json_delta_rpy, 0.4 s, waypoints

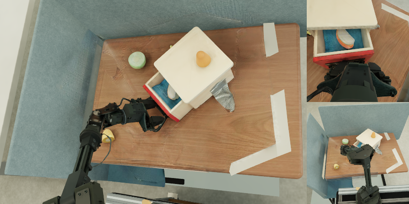R 306 45 70, 34 -55 -77, -78 -61 9, 38. Camera 163 -243 784, 22 38 -90, 14 -92 -35

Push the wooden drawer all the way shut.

{"arm": {"position": {"x": 35.0, "y": -32.2, "z": 1.0}, "rotation": {"roll": 0.0, "pitch": -0.2, "yaw": -1.2}, "grip": 0.77}}
